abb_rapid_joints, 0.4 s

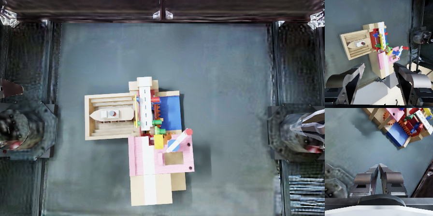R joints -15 -64 44 7 77 120, 11 -312 268, 2 53 -85, 68 61 40, 0. L joints 29 -40 10 -15 90 118, 61 251 400, 1 -55 -83, -9 -83 55, 58. Camera 0 1 699, 12 0 -99, 1 -100 0
T_ROB_R: MoveAbsJ [-14.8,-64.0,44.0,6.5,77.0,119.8], vmax, fine, tool0;
T_ROB_R: g_MoveTo 0.0;
T_ROB_L: MoveAbsJ [28.6,-40.2,9.6,-14.6,89.6,118.4], vmax, fine, tool0;
T_ROB_L: g_MoveTo 58.0;

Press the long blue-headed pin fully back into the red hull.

T_ROB_R: MoveAbsJ [-16.6,-63.9,43.6,7.2,78.9,118.9], vmax, fine, tool0;
T_ROB_L: g_MoveTo 58.6;
